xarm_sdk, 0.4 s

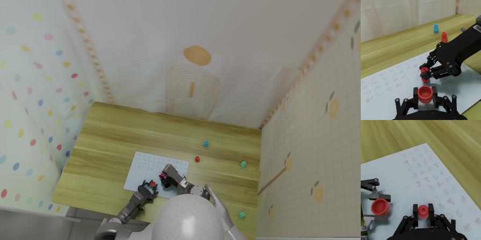R 320 123 33, 40 71 -57, 87 -50 -1, 18. L 266 167 41, 82 -51 -26, -54 -84 -5, 24. Camera 46 33 1300, 42 3 -91, 10 -99 2
right.set_servo_cartesian([320.4, 123.4, 32.9, -179.0, -55.1, 59.4])
right.set_gripper_position(212)
left.set_servo_cartesian([266.4, 167.5, 40.9, -168.1, -74.7, -44.3])
left.set_gripper_position(283)

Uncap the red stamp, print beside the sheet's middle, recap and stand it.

right.set_servo_cartesian([322.0, 123.5, 72.3, -179.4, -55.2, 59.8])
right.set_gripper_position(0)
left.set_servo_cartesian([283.2, 160.7, 43.0, -139.3, -71.0, -71.9])
left.set_gripper_position(0)
